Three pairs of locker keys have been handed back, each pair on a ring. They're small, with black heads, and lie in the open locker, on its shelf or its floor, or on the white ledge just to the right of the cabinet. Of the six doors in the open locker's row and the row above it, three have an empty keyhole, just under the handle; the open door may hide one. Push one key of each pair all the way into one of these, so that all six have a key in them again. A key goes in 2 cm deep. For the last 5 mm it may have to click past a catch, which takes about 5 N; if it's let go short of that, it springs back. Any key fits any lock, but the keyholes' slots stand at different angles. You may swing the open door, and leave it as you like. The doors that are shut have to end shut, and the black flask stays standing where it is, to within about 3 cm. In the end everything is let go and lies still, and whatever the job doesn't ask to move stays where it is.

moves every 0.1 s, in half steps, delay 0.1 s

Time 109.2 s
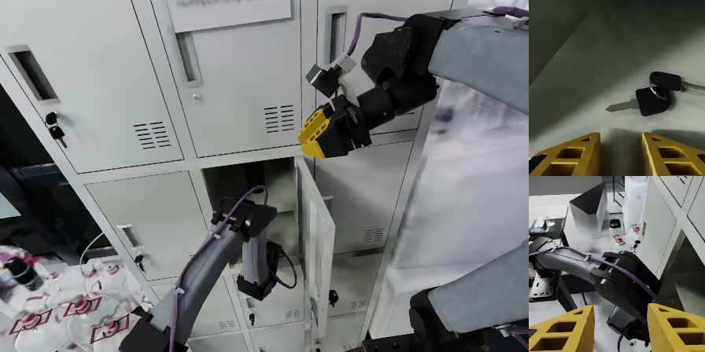C534 R512545344409541499498499600030 L473680393472546585595500531023

L523476523495564495531
L521476521494564497531
L531476522495568495516
L543478522494572497500
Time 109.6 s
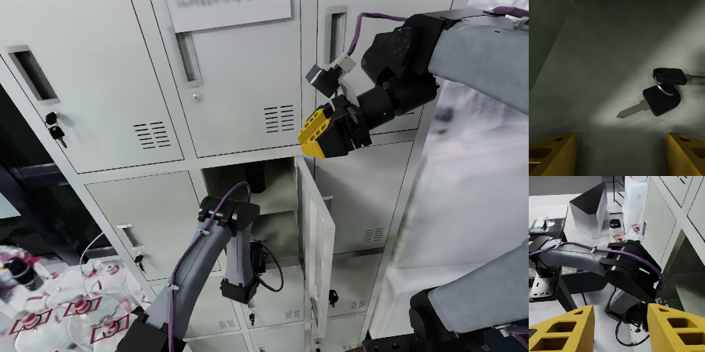C534 R512545344409541499498499600030 L470680394491550586599500510053

L542478518494572497500
L539478513496572499500
L539478509496556497500
L539478507498540498500
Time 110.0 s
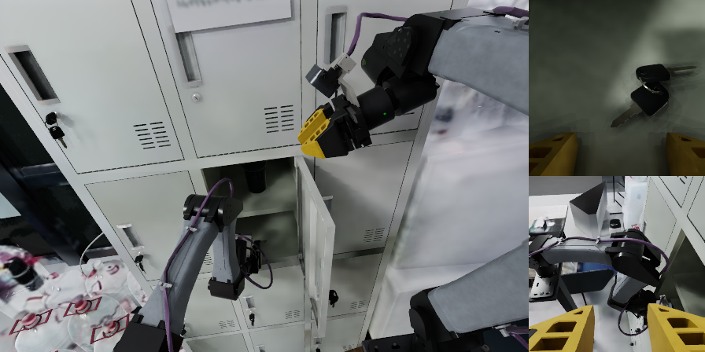C534 R512545344409541499498499600030 L470680395513552584599499485053

L536478505498528498500
L531478506500522498500
L531478506500520498500
L531478508500518498500
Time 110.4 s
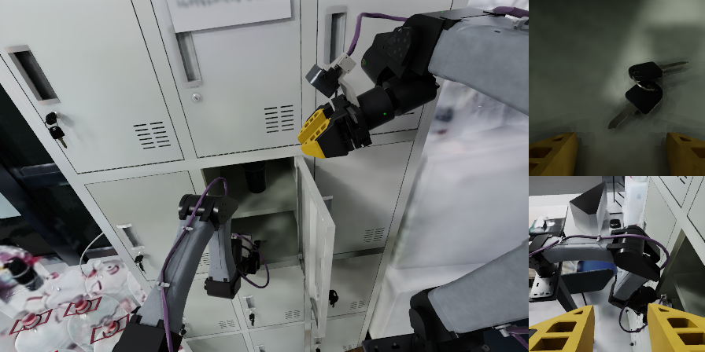C534 R512545344409541499498499600030 L470680395517553583598499480053

L527478508501514496500
L525478510503512496500
L521478509503510496500
L519478511505508497500
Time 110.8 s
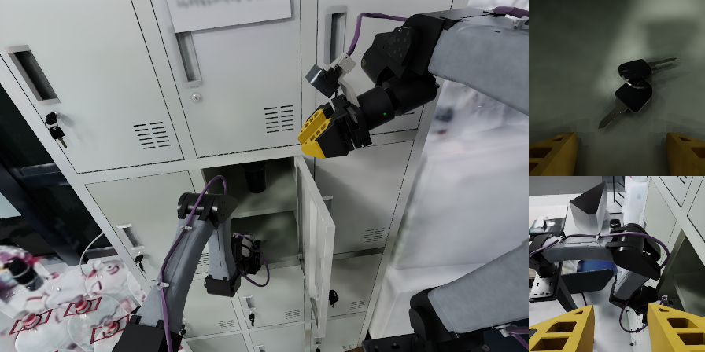C534 R512545344409541499498499600030 L472680394520555581597499476053

L514478512505506497500
L512480514507504495500
L511482512507502495500
L507482511506500497500
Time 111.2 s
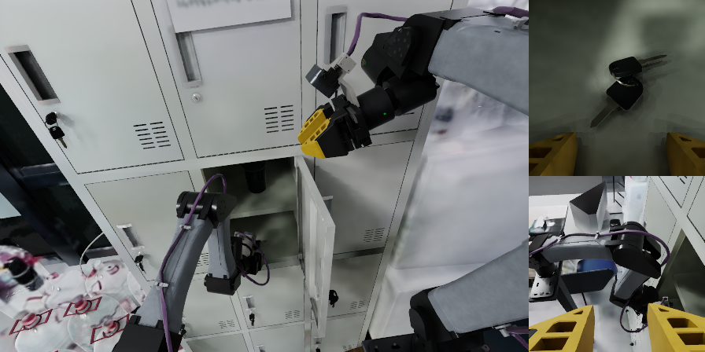C534 R512545344409541499498499600030 L473680394523556580596499473054

L505484511506498497500
L503484510506498497500
L498484512506496497500
L496484514506496497500
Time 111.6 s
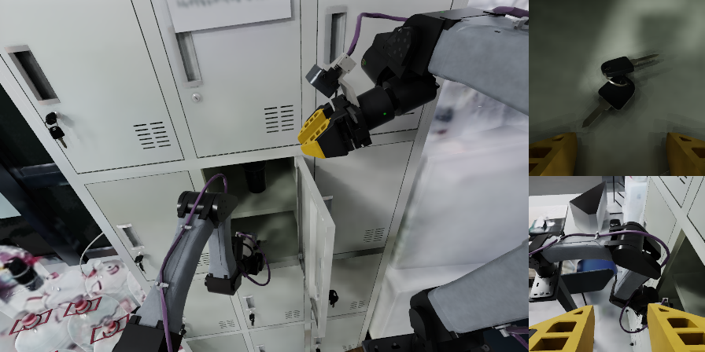C534 R512545344409541499498499600030 L474680393524556579596498472054

L496486512506496497500
L496486512506496499500
L496486512506498499500
L496486512506498499500
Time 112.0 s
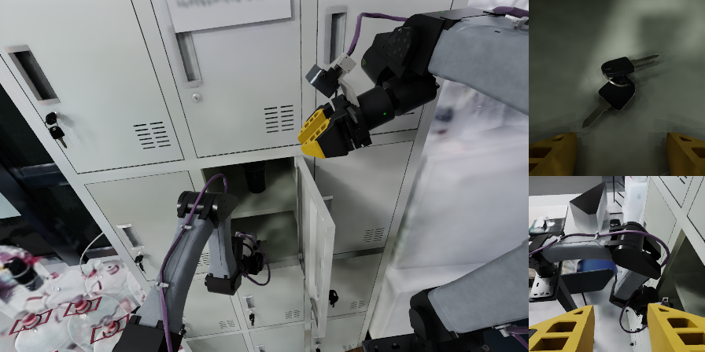C534 R512545344409541499498499600030 L474680393524556579596497473054

L496486512506498499500
L496486512506498499500
L497488510506498501500
L497488510506498501500
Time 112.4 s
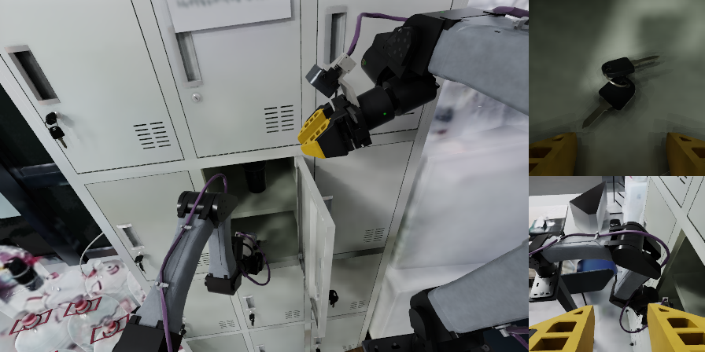C534 R512545344409541499498499600030 L474680394524556579596497473054

L497488510506498501500
L497488510506498501500
L497490508
L497494506
L497496504
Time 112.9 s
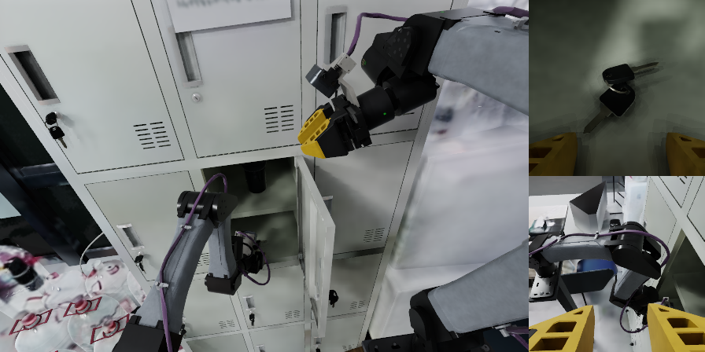C534 R512545344409541499498499600030 L474678394524554580596497473054

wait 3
L499504508
L500506516502500502500
L499508520
L500510518
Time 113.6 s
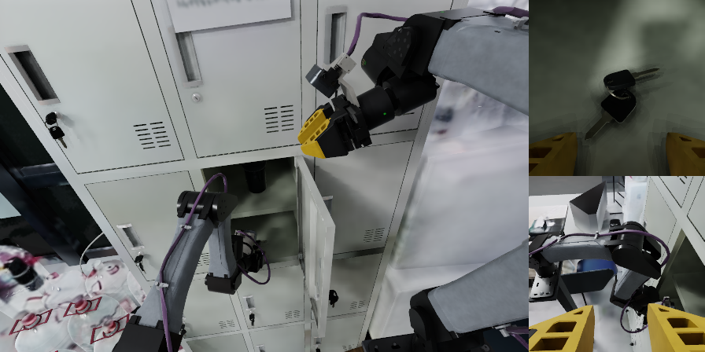C534 R512545344409541499498499600030 L474677397524552582596498473054

L499520508497502504500
L499530504495502505500
L498532500495502505500
L497540495493502505500
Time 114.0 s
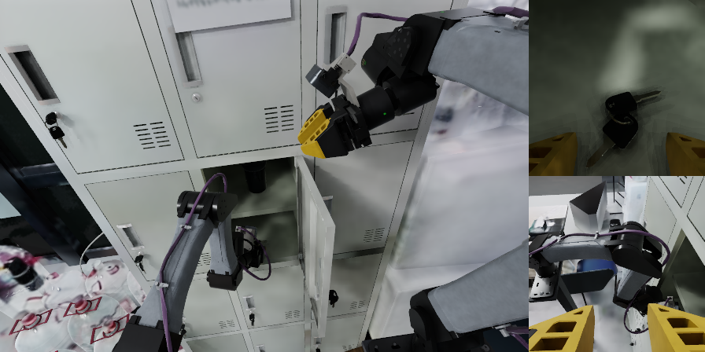C534 R512545344409541499498499600030 L475675400525549584596498473054

L496550487489502507500
L494552483489502507500
L493554479487502506500
L494558473485502506500
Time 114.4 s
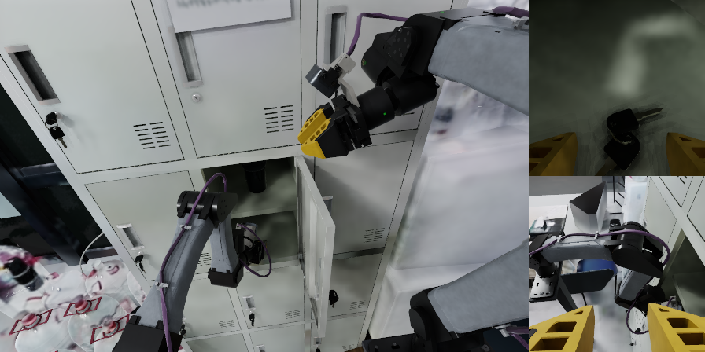C534 R512545344409541499498499600030 L476674402525547585596499473054

L492558473485500506500
L492558473485500506500
L492558473485500506500
L494554473485502506500
L495542479487502504500
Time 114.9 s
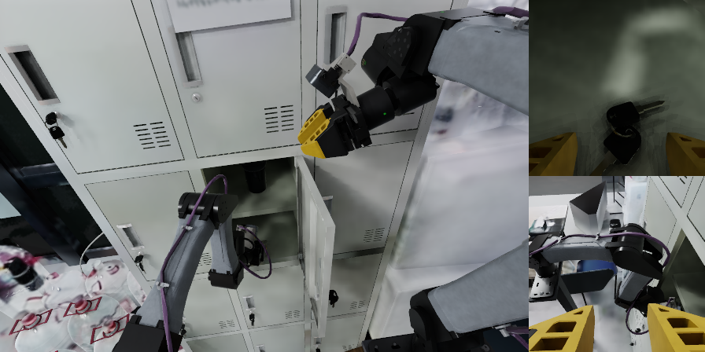C534 R512545344409541499498499600030 L475677401524549584596499473054

L497522490494500503500
L499510496
L497510494
L497510494
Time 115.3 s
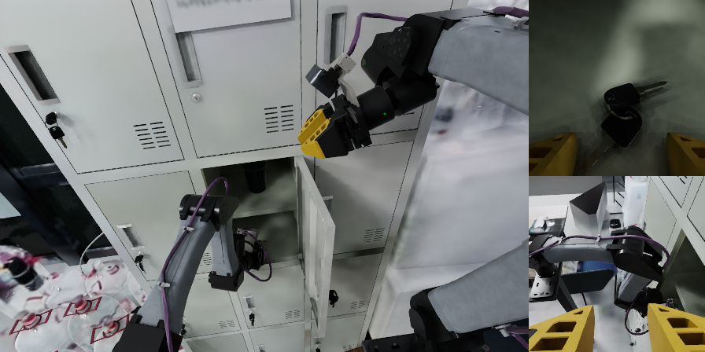C534 R512545344409541499498499600030 L475680400524551582596500472054

L497510494
L499508494
L499508494
L499508494
L499508494
L499508494
L499508494
L497504490
L496498485
L496502485
L496506485
L496504487
L496504485
L496506485
L496504485
L496504485
L496506485
L497504490
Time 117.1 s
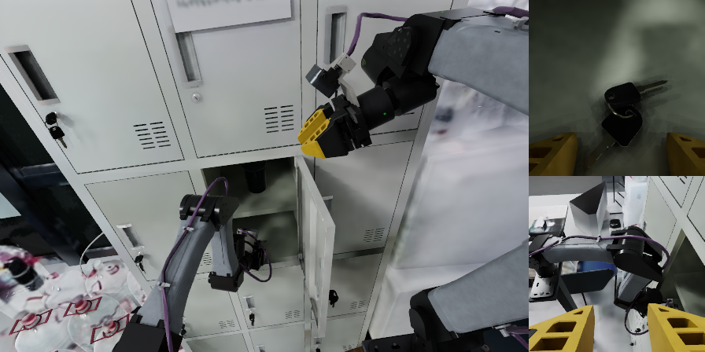C534 R512545344409541499498499600030 L475680399524551583596500473054

L499504494
L501502496
L500502498
L500504498
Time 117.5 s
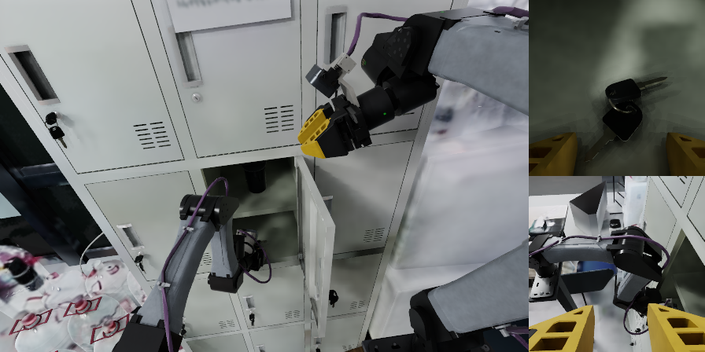C534 R512545344409541499498499600030 L474680399524551583596500473054

L500504498
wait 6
L499502494
L497502490
L497504490
L499506492
L499506494
L499506496
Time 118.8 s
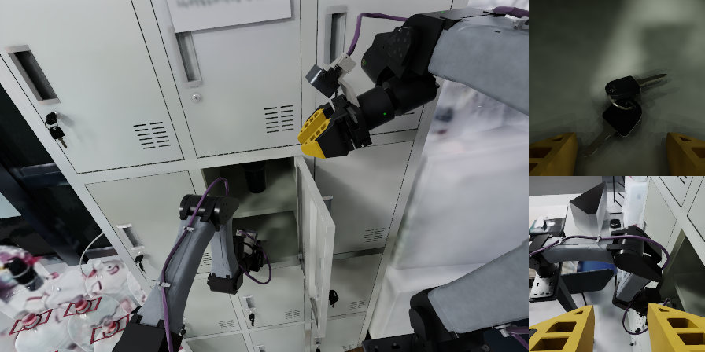C534 R512545344409541499498499600030 L474680398524551583596500473054

L499506496
L499506496
L499506496
L499506496
L499506496498500500463
L499506496498500500463
L496506497498500502482
L496504499
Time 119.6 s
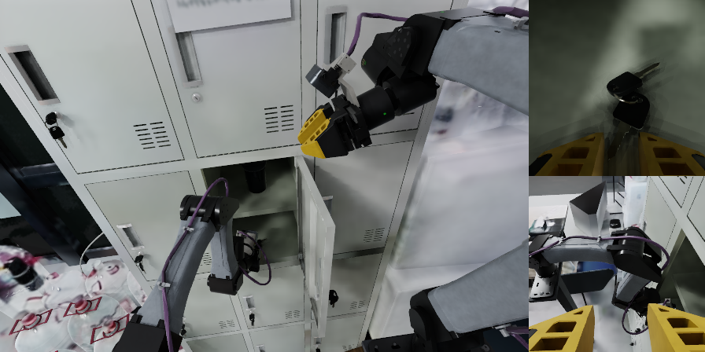C534 R512545344409541499498499600030 L475680398525551583596499472018

L496504499
L496504499
L498504500
L496504499
L496504497
L496504497
L498504498
L498504500
L496502499
L496504497
L496504497
hold
L498504500
hold
L498504498
L496504497
L496504497498498500482
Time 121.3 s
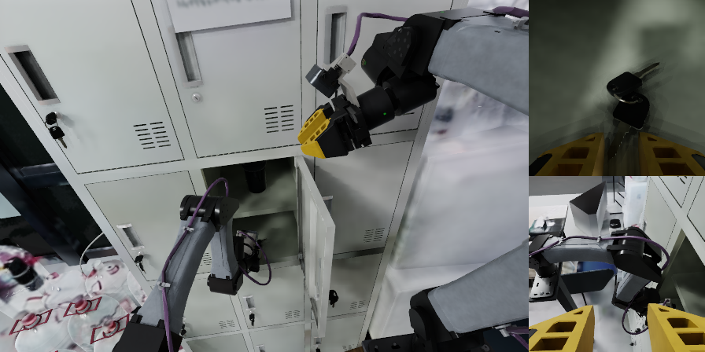C534 R512545344409541499498499600030 L475680398525551583596500472018

L498504498498498500482
L496504499498498500495
L496502499498498500495
L496504499498498500495
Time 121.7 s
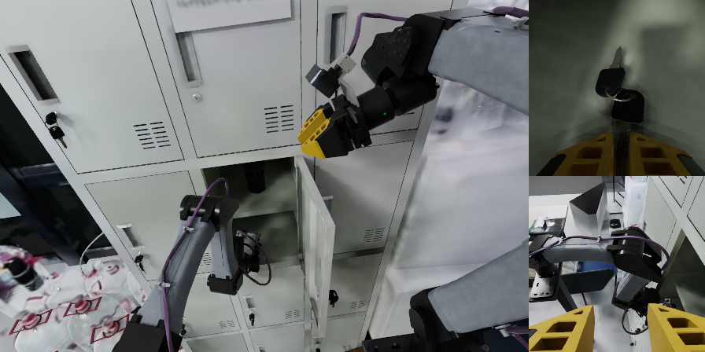C534 R512545344409541499498499600030 L475680398525551583596500471005

L496504497
L496502499
L496504497
L496502499
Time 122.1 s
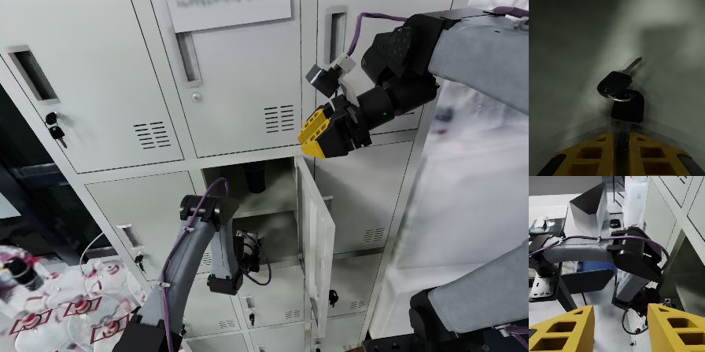C534 R512545344409541499498499600030 L475680398525551583596500471005

L496502499
L496502499
L496502499
L496502499
L496502499
L496502499
L496502499
L496502499
L496502499
R484494500498512502509 L495488481496496499495
R470490500497522504509 L493472463494496501495
R474490500499520504500 L490460440492494501495
R486484512506518503500 L495446433492492501496
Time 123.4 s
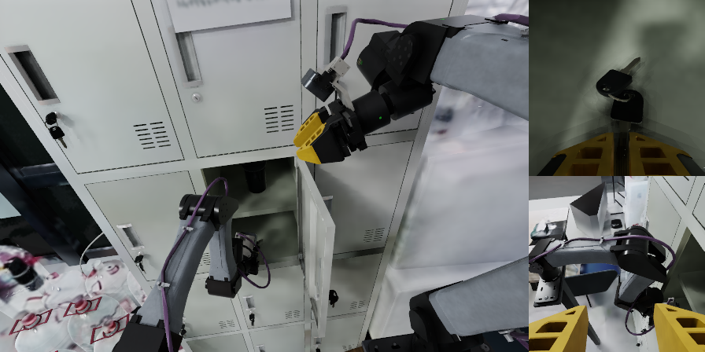C534 R509546340409541501502503600039 L472680391522555580596500473005

R494488527504514503500 L502430442498492498496
R496500526502510498500 L510428475507494495496
R495504520504506499500 L521410491513494492496
R496504516504504499500 L526388502521494491496
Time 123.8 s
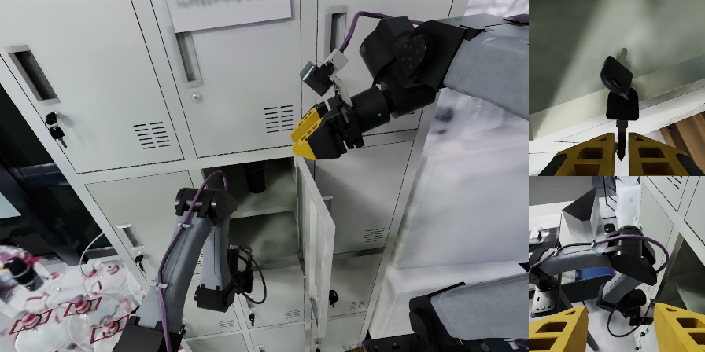C534 R509544342408540505507503600039 L468680375516567572597502477004

R498504514 L529368498526492489497
R499502510 L534368529534494487497
R499502506 L543352554541500483497
R500504502 L542368573543500482497
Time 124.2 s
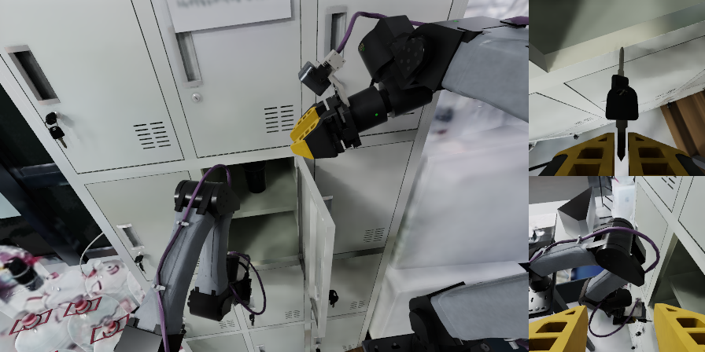C534 R508544344409540507508500600039 L467675363511574567598504479004

L540382572541502481497
L546376561539506481497
L549360543535510481497
L550362549537510481497
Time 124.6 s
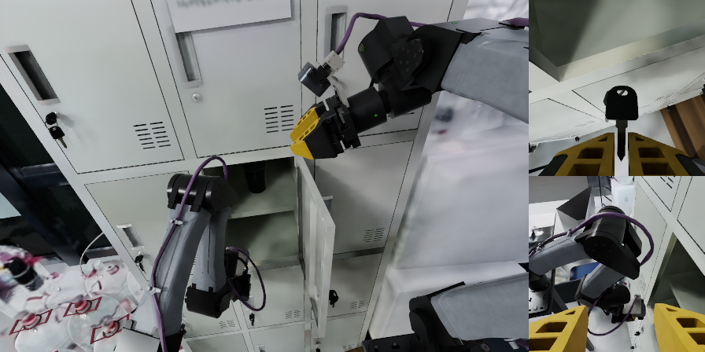C534 R508544344409540507508501600039 L467669362511573567598504479004

L550382563539508479497
L546408563537508481497
L551390554533516480497
L559358553535522479497
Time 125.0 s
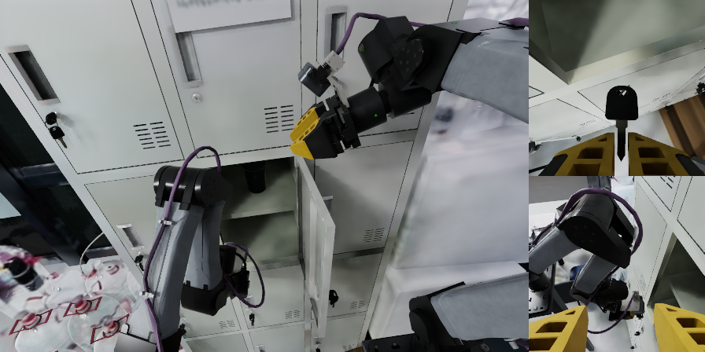C534 R508544344409540507508501600039 L467663361512573567598504479004

L561360557537522479497
L563354555537526479497
L554386544531522482497
L558372536528526484497
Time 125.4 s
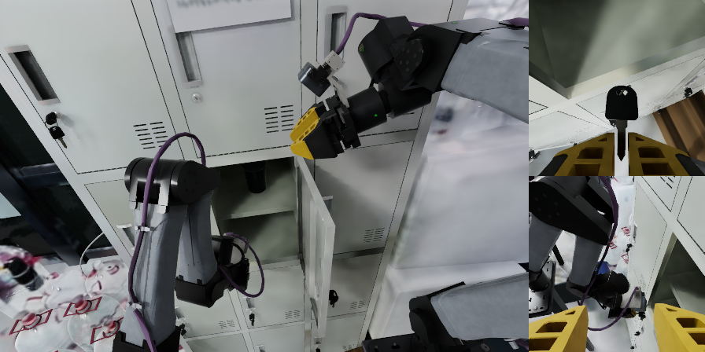C534 R508544344409540507508501600039 L470652361519571568596501472004

L562356535531530482497
L556370536531528482497
L556368532531530482497
L551396525526526485497
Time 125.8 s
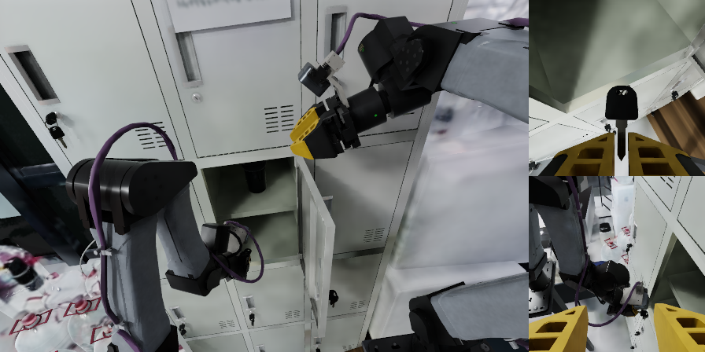C534 R508544344409540507508501600039 L473642361526570567593500464004

L551376523527528483497
L555356526531530482497
L552368531531526482497
L554360534531528480497
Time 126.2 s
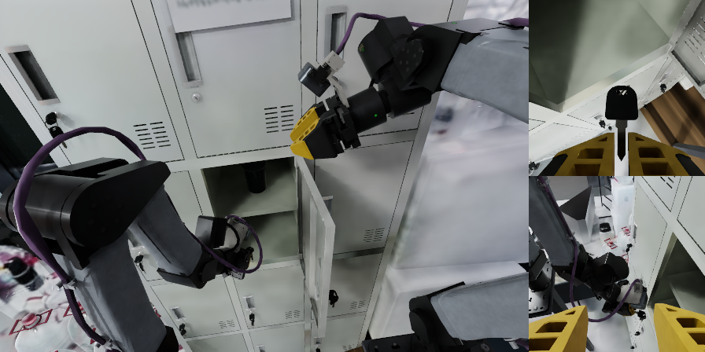C534 R508544344409540507508501600039 L475634358532570563590499456004

L550380535529524482497
L554358534533528480497
L551368539535524481497
L553352538537528479497
